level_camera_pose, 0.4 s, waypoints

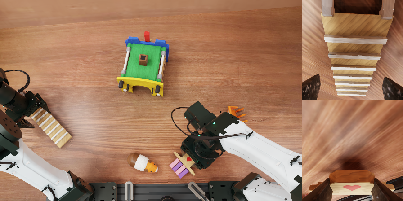R 98 756 57, -30 91 -29, 65 -2 -76, 43. L -419 738 196, 23 95 -22, 68 0 73, 72. Camera 786, -4 94 33, 100 4 0
R524689264470591471565498424043 L395684299523595478568500573072

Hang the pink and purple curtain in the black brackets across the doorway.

R514672278483598493576508436000
